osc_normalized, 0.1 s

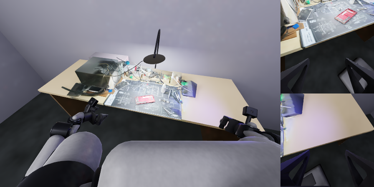R 313 -433 132, 61 -34 -71, -49 -87 -1, 89. L 423 308 80, 64 -47 -61, -59 -81 0, 89. Base. Camera 63 61 632, 69 0 -72, 0 -100 1

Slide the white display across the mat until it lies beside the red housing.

[0.000, 0.000, 0.000, 0.000, 0.000, 0.000, -0.98, 0.000, 0.000, 0.000, 0.000, 0.000, 0.000, -1.00, 0.026, -0.018, 0.004]
